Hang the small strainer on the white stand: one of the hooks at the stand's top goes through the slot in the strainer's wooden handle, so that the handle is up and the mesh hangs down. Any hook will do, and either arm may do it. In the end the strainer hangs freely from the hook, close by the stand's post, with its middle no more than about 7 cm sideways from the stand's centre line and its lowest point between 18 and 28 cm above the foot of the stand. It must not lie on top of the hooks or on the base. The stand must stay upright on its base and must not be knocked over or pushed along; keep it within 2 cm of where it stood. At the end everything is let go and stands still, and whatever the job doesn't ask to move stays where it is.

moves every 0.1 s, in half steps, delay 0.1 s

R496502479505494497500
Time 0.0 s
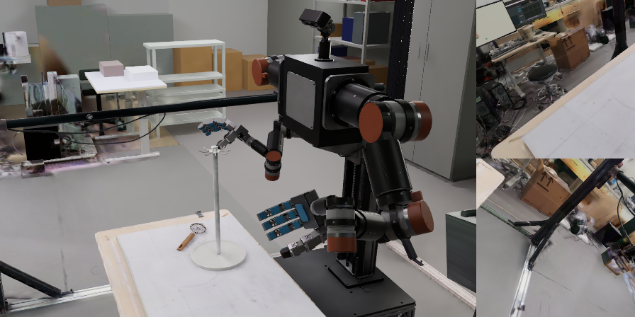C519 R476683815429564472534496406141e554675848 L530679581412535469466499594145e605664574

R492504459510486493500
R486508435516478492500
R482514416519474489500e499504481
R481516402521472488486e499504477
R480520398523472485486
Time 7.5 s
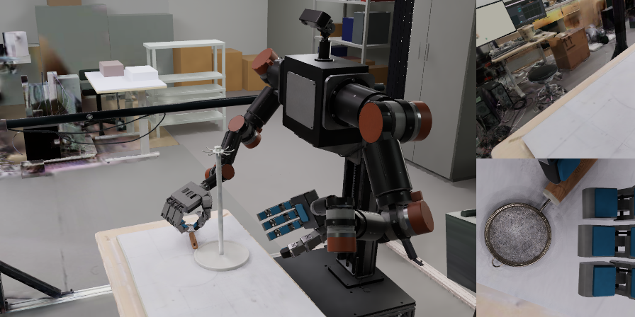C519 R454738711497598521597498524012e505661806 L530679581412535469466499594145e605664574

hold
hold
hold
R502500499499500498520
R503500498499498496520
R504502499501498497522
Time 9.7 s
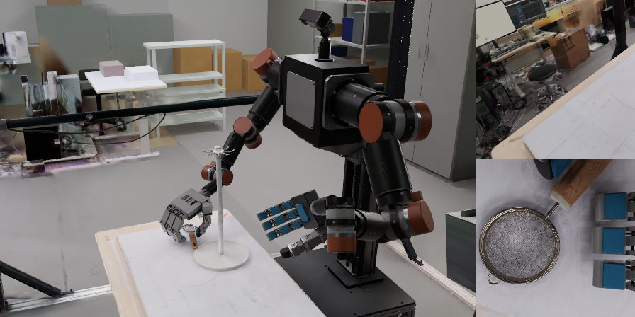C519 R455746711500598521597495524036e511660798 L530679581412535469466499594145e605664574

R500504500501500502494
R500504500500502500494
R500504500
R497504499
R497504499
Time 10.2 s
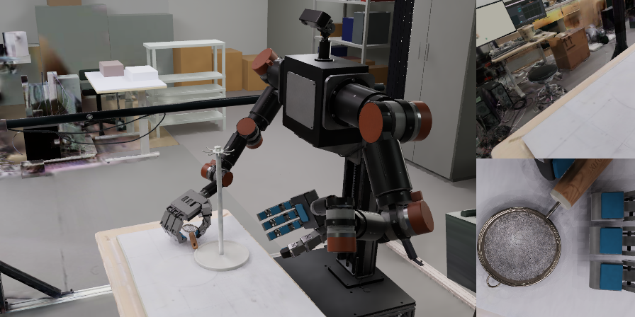C519 R454747711501598520597494523029e514660795 L530679581412535469466499594145e605664574

Re492500503
R497504499e491500504
hold
R498502501502498503489
R501500502501500502489
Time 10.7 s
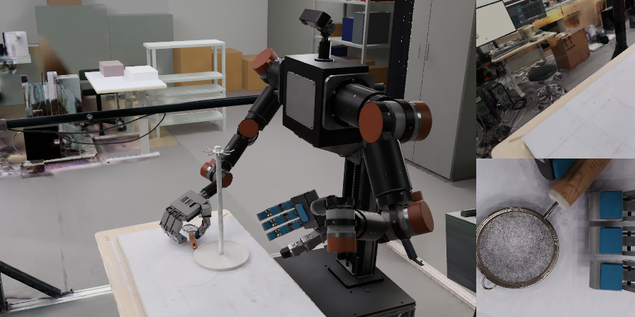C519 R454747710499598521597495524023e514661795 L530679581412535469466499594145e605664574

R501500502500500500495
R499500498497500499494e491498504
hold
hold
hold
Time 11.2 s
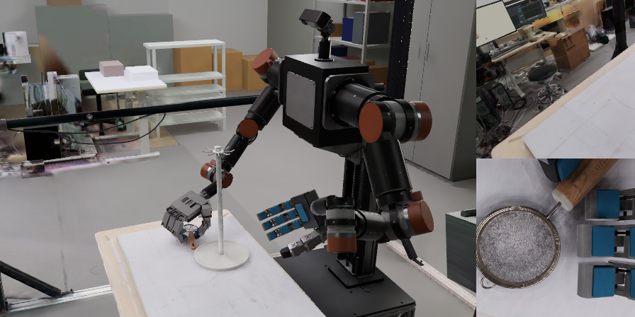C519 R454747711499598521597496524012e514661795 L530679581412535469466499594145e605664574

hold
hold
hold
hold
hold
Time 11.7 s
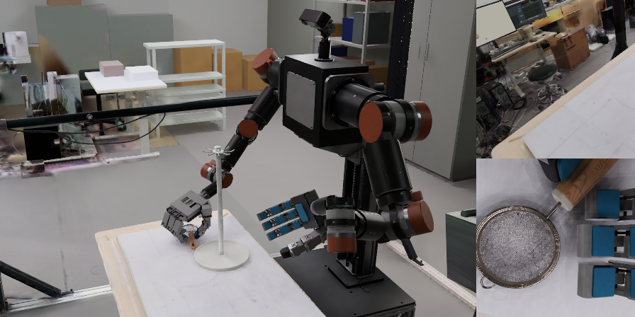C519 R454748711499598521597496524012e513661795 L530679581412535469466499594145e605664574

hold
R500494500
R500488500502500499500
R501478502
R498468501
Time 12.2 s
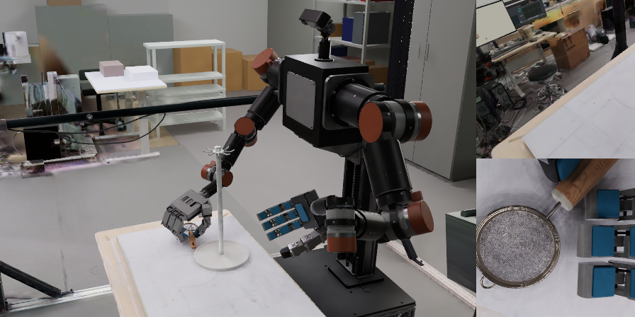C519 R454746711498597523597496524012e510660798 L530679581412535469466499594145e605664574

R497466502
R498466504
R498480501
R499496498
hold
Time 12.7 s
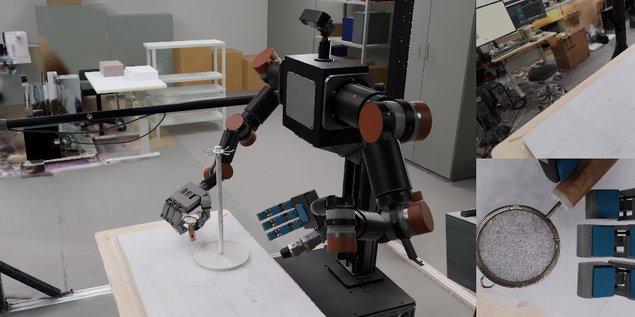C519 R454739712499598522597495524012e502659806 L530679581412535469466499594145e605664574

hold
hold
R501480502
R501462502
R502438503486498497500
R506418506473498499500
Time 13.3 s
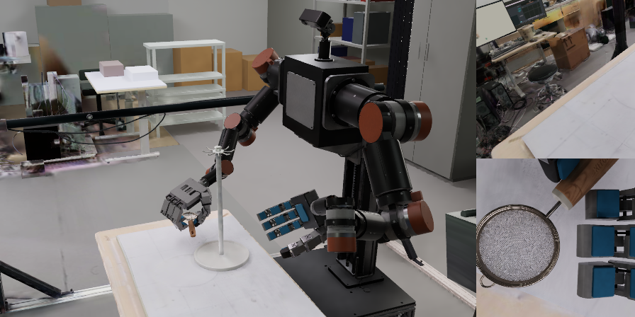C519 R454732712499598520597496525012e500659811 L530679581412535469466499594145e605664574

R504410514469498501500
R513404516469496501500
R515404519468498502500
R522404519464496500500
R526406521464496500500
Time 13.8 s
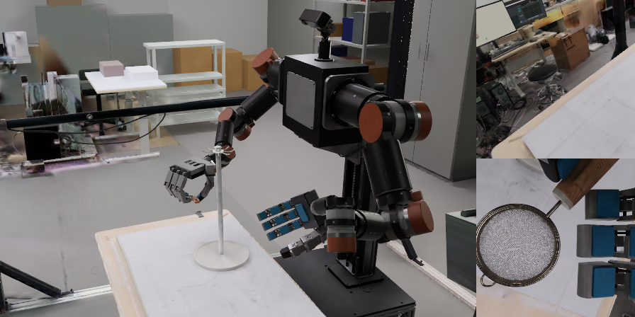C519 R459703715499599484596506528012e494658832 L530679581412535469466499594145e605664574

R526408521465496502500
R533410517462496501500
R536410514458496502500e516510535
R538416506455494501500
R537422497455496501500
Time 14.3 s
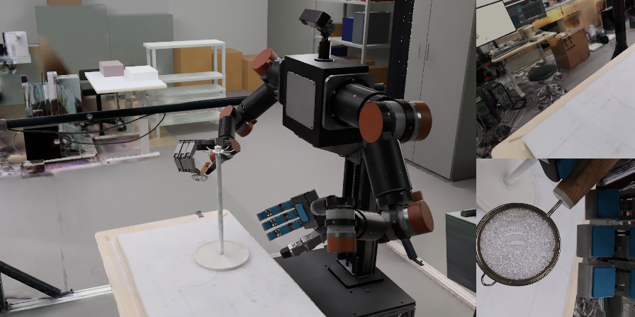C519 R469676718499584446594519528012e495659841 L530679581412535469466499594145e605664574

R532436483460496500500
R529448471461494502500
R522462464472496502500
R514474460484498501500
R508482468491500501500
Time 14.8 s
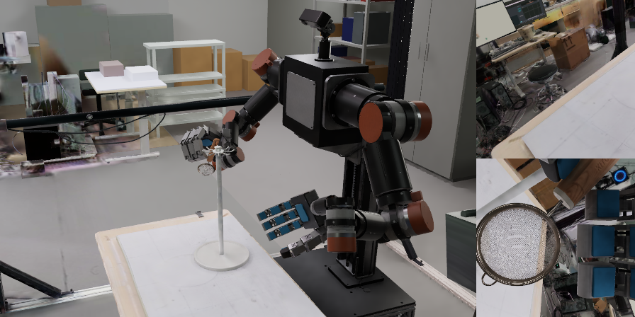C519 R475662711501563422593528524012e498662834 L530679581412535469466499594145e605664574

R505490475
R503494486
hold
hold
hold
